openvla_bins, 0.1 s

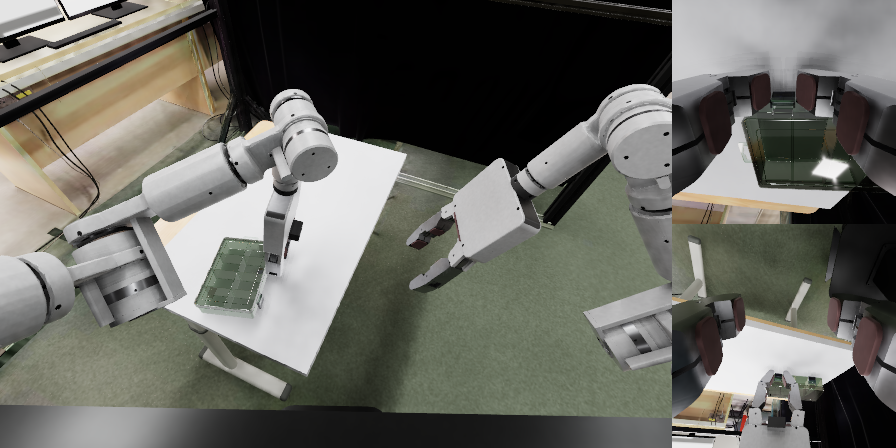R 185 92 736, -43 53 73, -11 77 -63, 101. L -148 101 824, -18 60 78, -18 76 -63, 29. Base. Head 0 50. Camera 717, 1 -64 -77

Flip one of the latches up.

128 128 128 128 128 128 255 127 129 129 127 127 128 59 128 128 128 128 128
